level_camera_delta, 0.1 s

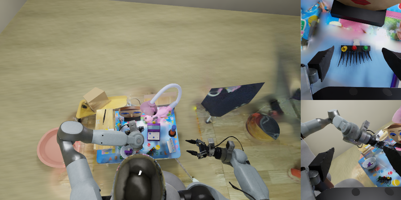R 195 999 233, -97 -11 21, 11 56 82, 82. L -140 1232 416, -14 85 51, 96 0 27, 80. Camera 1288, -1 88 47, 100 1 0

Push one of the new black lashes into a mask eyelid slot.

R500500500500500500501 L498502501500500500501
